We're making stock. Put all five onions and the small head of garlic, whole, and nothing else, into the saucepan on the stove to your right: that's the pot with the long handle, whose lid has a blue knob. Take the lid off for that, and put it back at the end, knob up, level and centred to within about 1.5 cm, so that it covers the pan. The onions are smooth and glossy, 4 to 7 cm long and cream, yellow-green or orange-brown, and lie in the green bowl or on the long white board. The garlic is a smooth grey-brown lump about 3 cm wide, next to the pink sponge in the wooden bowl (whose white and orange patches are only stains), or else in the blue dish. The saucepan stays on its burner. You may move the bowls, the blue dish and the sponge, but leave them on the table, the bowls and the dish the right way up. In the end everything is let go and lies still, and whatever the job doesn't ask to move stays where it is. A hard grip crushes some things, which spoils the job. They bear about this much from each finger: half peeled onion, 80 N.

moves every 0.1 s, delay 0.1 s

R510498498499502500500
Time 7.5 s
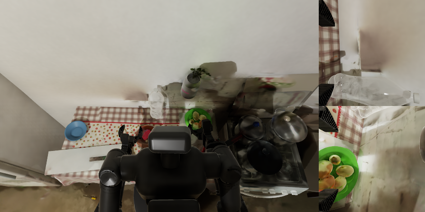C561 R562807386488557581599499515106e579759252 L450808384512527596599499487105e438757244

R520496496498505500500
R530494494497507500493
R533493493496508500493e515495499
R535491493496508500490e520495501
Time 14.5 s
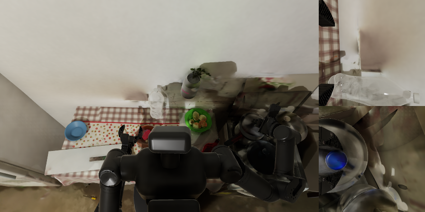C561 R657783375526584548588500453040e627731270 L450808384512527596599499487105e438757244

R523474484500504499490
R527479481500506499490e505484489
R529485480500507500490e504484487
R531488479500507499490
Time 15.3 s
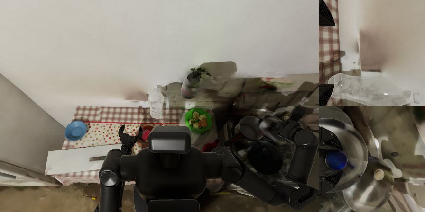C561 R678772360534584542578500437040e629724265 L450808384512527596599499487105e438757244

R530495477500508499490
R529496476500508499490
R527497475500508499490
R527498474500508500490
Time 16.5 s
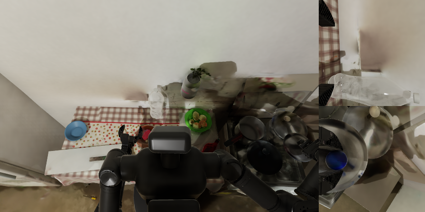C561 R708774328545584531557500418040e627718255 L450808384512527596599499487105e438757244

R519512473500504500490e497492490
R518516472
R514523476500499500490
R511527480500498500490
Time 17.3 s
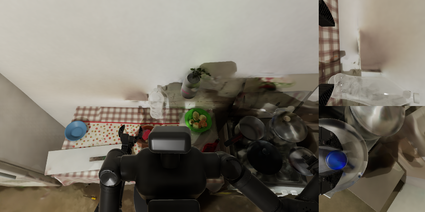C561 R717793313543584534562500421040e625716251 L450808384512527596599499487105e438757244

R500536495500492500490
R500536495499492500490
R499536499499494500490
R499535500500496500490
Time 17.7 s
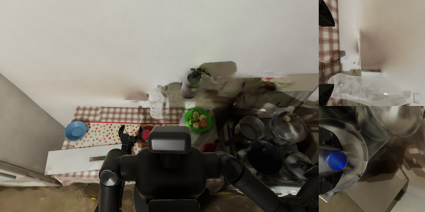C561 R717808311540584538570499428040e625719253 L450808384512527596599499487105e438757244

R499521501
R500517501
R501517504
R499519503
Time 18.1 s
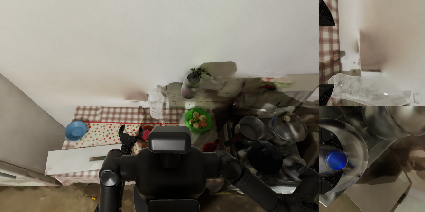C561 R717817310539584538571500430040e625722255 L450808384512527596599499487105e438757244

R500513503
R500510503
R501508504
R501507503
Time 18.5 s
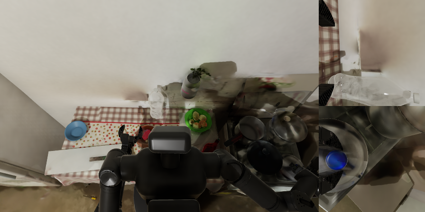C561 R717822310539584538571500430040e625725258 L450808384512527596599499487105e438757244

R501506503
R501505503
R501505503
R501505503
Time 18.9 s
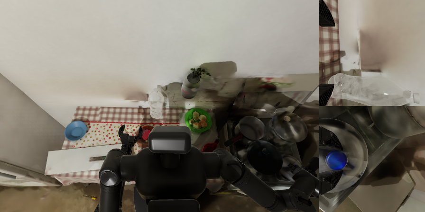C561 R716826310539584538571500430040e625727259 L450808384512527596599499487105e438757244

R501503503
R501500504500500500523
R501498503500500500523
R501498502500500500521
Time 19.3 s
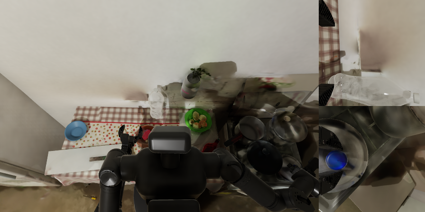C561 R716827311538584538571500430052e625728260 L450808384512527596599499487105e438757244

R501498502500500500510
R501498502
R501498502
hold
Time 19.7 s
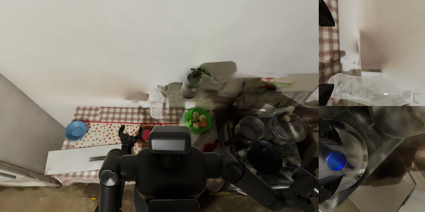C561 R716827311538584538571500430062e625727259 L450808384512527596599499487105e438757244

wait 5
R496491496
R492481492
R493472493501500499500
R495467498
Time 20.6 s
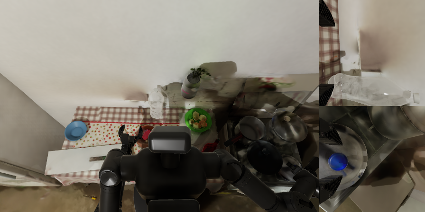C561 R714820310539584539571500429062e624724255 L450808384512527596599499487105e438757244

R499464506501501498500
R501464510501502498500
R500466514502501498500
R498466515503500498500
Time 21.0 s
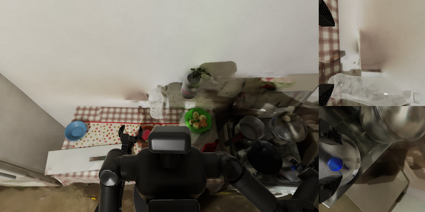C561 R714808313541583539569500428062e623720249 L450808384512527596599499487105e438757244

R493470518503499498500
R490472520503498497500
R486477524503496497500
R484480525504495497500
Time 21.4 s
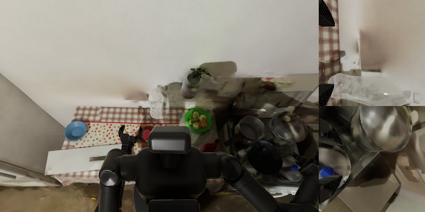C561 R710795322543579544571500430062e621718246 L450808384512527596599499487105e438757244

R481483526504495497500
R480485525504495497500
R479486527504494497500
R479488528505494497500e492510496
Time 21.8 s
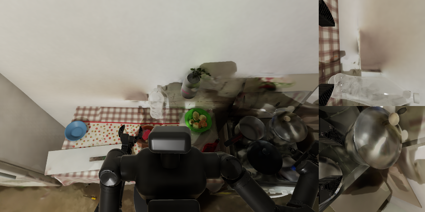C561 R702789332542575551576500436062e619719243 L450808384512527596599499487105e438757244

R477490527504494497500e492512497
R475492526504494497500
R473494526504495498500
R472496524503495498500
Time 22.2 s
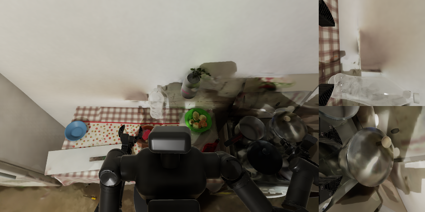C561 R693785342541570558581500442062e616722242 L450808384512527596599499487105e438757244

R470498524502495498500
R470499523502496499500
R469500523502496500505
R469500522502496499505
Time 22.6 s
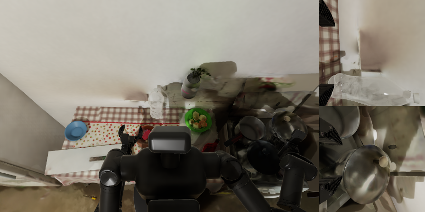C561 R681785351539568562585500447063e614725242 L450808384512527596599499487105e438757244

R468502521502496499505
R468503521502496500500
R468504520502496500500
R468504520501496500500
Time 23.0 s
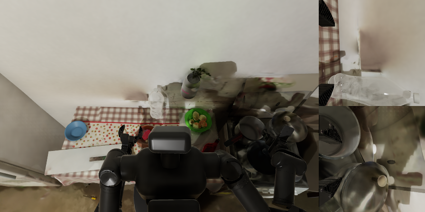C561 R669785359537566565587500451067e613728242 L450808384512527596599499487105e438757244

R467505519501497500500
R466504519501496500500e495514505
R466505519501496500500
R467505519
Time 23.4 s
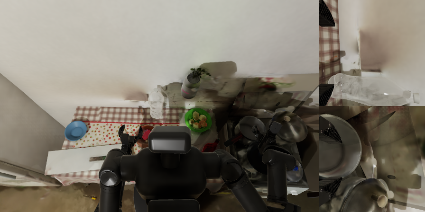C561 R656787365534566567589499455067e612732244 L450808384512527596599499487105e438757244

R466506518501497500500
R465507518501496501500
R467508517500496501500
R467508518500496500500
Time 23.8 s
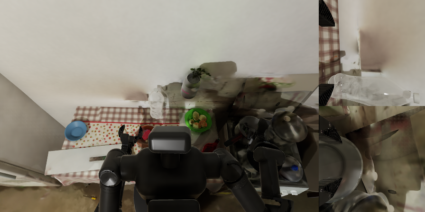C561 R643790372532566569591500459067e611736247 L450808384512527596599499487105e438757244

R466508518500496500500
R466509518499496501500
R467510518499495501500
R467510518499494501500
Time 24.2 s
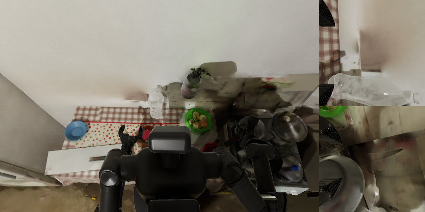C561 R632793377528567569593499463067e612739251 L450808384512527596599499487105e438757244

R467512517498494500500
R468512518498494500500
R468513518498493501500
R470514517498493500500
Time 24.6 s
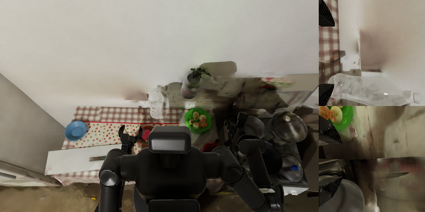C561 R618799385521569569596499472067e614743259 L450808384512527596599499487105e438757244

R471515517497493500505
R469516516497492501505
R470515517497492501500
R470516516496491500500e499511526
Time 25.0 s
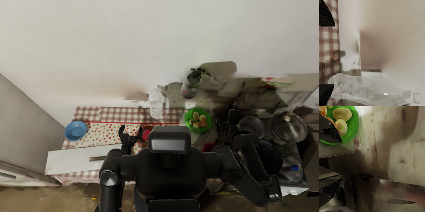C561 R608804390515571568598498481071e615745267 L450808384512527596599499487105e438757244

R471516517496491500500e499511528
R471516518496491501500
R471518517496491500500
R472518517496490500500
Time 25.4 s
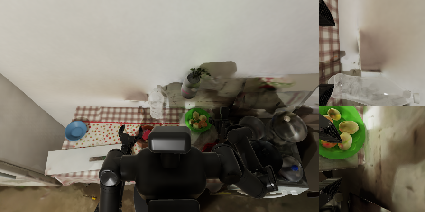C561 R596811396507576565600497493072e615749277 L450808384512527596599499487105e438757244

R471519516495490501500
R474518517495490500500
R473519517495489500500
R474519517495490500500
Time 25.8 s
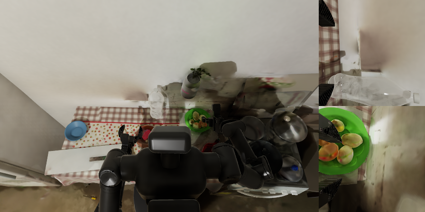C561 R584820402496581559599498510072e614751290 L450808384512527596599499487105e438757244

R484511511497494500500
R486509510497494500500
R486512509497494500500
R485511510497494500500
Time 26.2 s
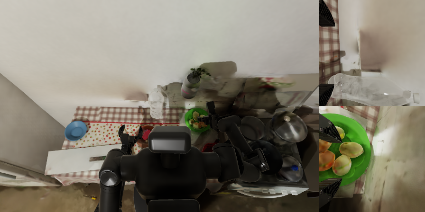C561 R578825406491584554598498519072e613752299 L450808384512527596599499487105e438757244

R488508506498495500500
R492506506498496500500
R492506505498497500500
R493505505499498500500
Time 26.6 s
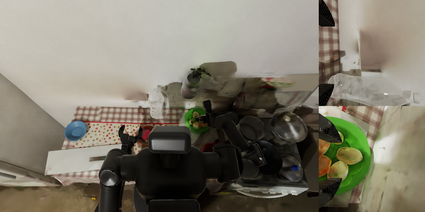C561 R574829408488585550597499525072e611752305 L450808384512527596599499487105e438757244

R493505504499498500500
R494505504499497500500
R494504504499497500500
R494504504499498500500
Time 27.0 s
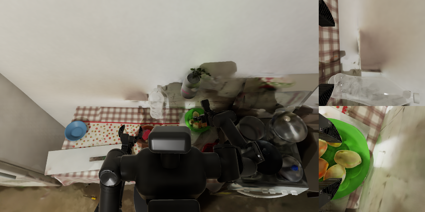C561 R572831409486586549596499529072e610752307 L450808384512527596599499487105e438757244

R496503503
R498501502
hold
hold
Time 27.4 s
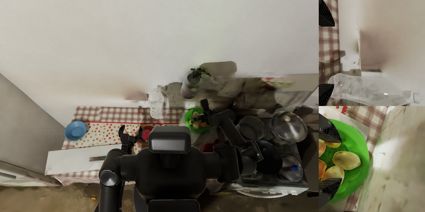C561 R571831410486587548596499529072e608752311 L450808384512527596599499487105e438757244

hold
R497507507495498498500
R496514513491497496500
R495515518493497497500
R496516515496498498500
R498517509497499499500
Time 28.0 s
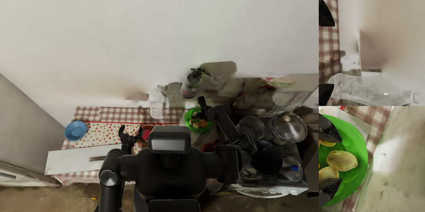C561 R569838414488591539594498533072e603751320 L450808384512527596599499487105e438757244

R497512506
R500511503
R500511501
R499510501
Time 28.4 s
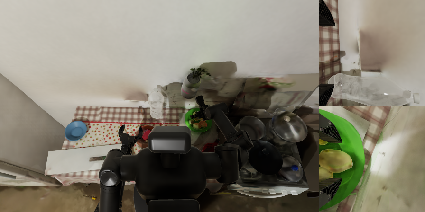C561 R569842417488592538594499534072e600751324 L450808384512527596599499487105e438757244

R499508502
R499507503
R499507503
R499507502
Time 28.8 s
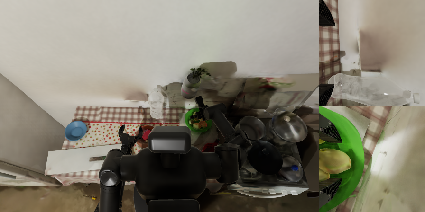C561 R568845418488592538594499533072e599752325 L450808384512527596599499487105e438757244

R499504501500500499460
R500501500500500499460
R500500500500500500460
R500500500500500500460
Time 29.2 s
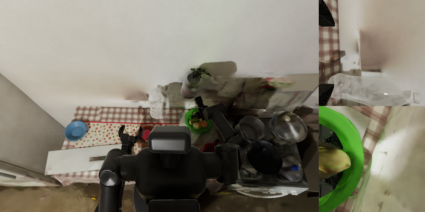C561 R568846418488592538594498533045e598752326 L450808384512527596599499487105e438757244

R500500500500500500460
R500500500500500500460
R500500500500500500460
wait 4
R501489499
R501478497
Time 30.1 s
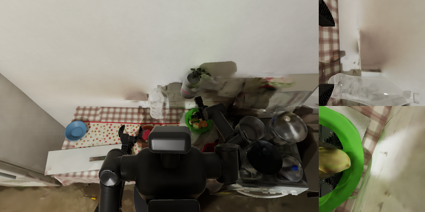C561 R568845417488592537594498534045e599751325 L450808384512527596599499487105e438757244

R507470497502502500490
R512469495502503501490
R520472492503505501490
R525474492504506501490
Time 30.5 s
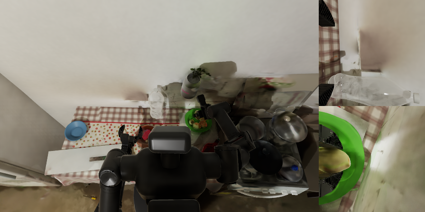C561 R572833416489591540596498530045e604751320 L450808384512527596599499487105e438757244

R527477489504507501490
R527478489505507500490
R527478489505507500490
R527478489504507501490
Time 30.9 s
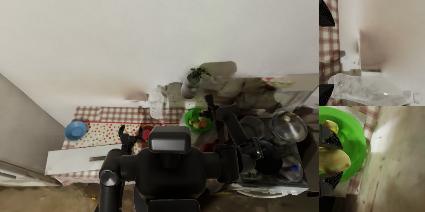C561 R582824411493588546598498520045e611750310 L450808384512527596599499487105e438757244

R527477490504508501490
R528477490505508500490
R527478489504507500490
R528478489504507500490
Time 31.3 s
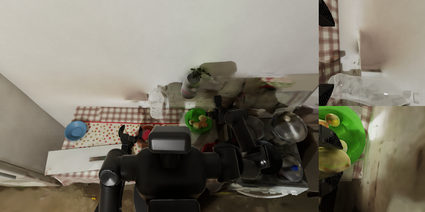C561 R593815408497585552600498510045e615749301 L450808384512527596599499487105e438757244

R529478489504507501490
R529479488504507501490
R531480489503507500490
R530481488503507500490
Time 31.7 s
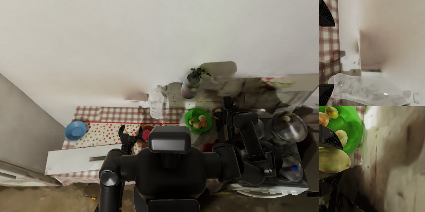C561 R604807404501583556600499500045e619746292 L450808384512527596599499487105e438757244

R531482488503506500490
R531484487502506500490
R532485487502506500490
R533486486502506500490
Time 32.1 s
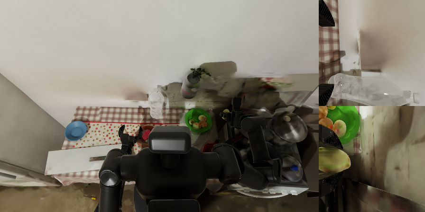C561 R616800399505581559600500491045e621744285 L450808384512527596599499487105e438757244

R533488485501505500490
R533490485500504500490
R534493485499504500490
R535496484498504500490
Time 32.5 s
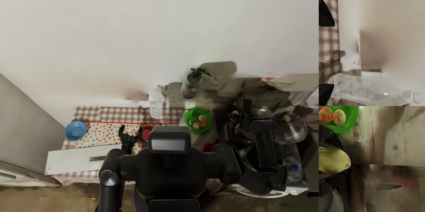C561 R627796394508580559599500486045e623741280 L450808384512527596599499487105e438757244

R535500485498505500490
R536502485497506500490
R534508486496507501490
R534510488496508501490
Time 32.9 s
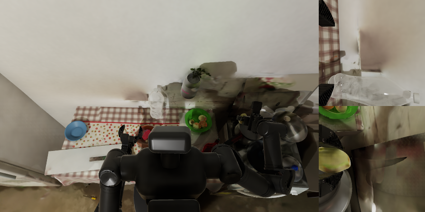C561 R642797388512583555598500478045e624738278 L450808384512527596599499487105e438757244

R529518490495509501490
R527522493494510502490
R521527496494511503490
R519529498494512503490
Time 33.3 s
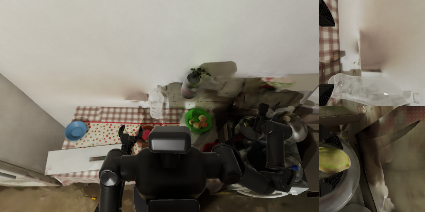C561 R653806384518587546593500464045e625738282 L450808384512527596599499487105e438757244

R514531500494511503490
R513531500494510503490e499503521
R507519501497506502490e500500513
R505517500499503500490
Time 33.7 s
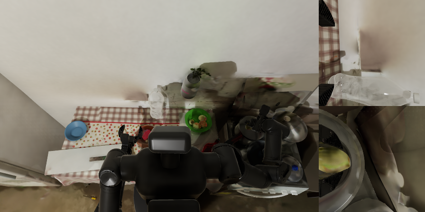C561 R658817384520591537588500452045e624740288 L450808384512527596599499487105e438757244

R503518501499502500490
R500521499
R500514501
R500511500
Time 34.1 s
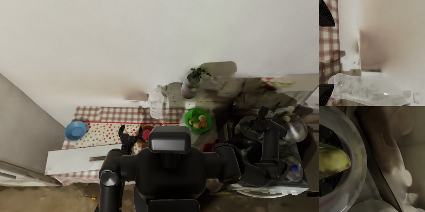C561 R659824384520591535587500451045e623741290 L450808384512527596599499487105e438757244

R500510500
R500509500
R500508500
R500507501
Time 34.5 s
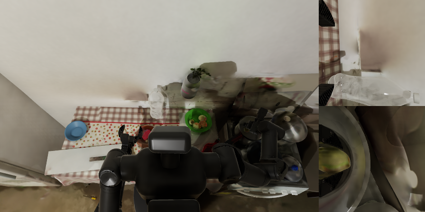C561 R659827384520591535587500451045e623742291 L450808384512527596599499487105e438757244

R500508500
R500508501
R500505500500500500514
R499501501500500500513
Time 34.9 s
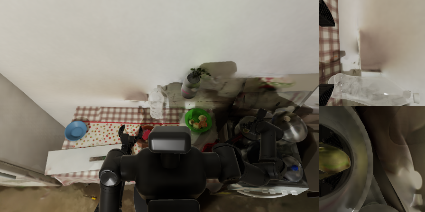C561 R659830384520591535587500451045e622742291 L450808384512527596599499487105e438757244

R500499501500500500512
R500500500500500500505
hold
hold
